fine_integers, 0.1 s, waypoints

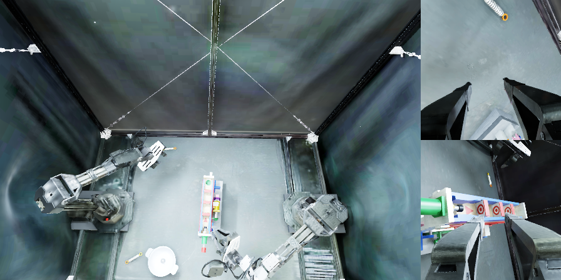R -116 -16 275, 69 62 -36, 56 -15 82, 22. L 230 232 130, 32 -28 -90, 65 -63 43, 35. Camera -219 19 1244, 45 -2 -89, 1 -100 2
-11559,-1645,27472,15230,19169,16526,2229,22979,23202,13029,25111,10644,2682,3517

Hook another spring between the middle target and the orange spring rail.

-11583,-1670,27477,15294,19206,16477,2158,24661,24285,13502,24519,14324,1743,3552
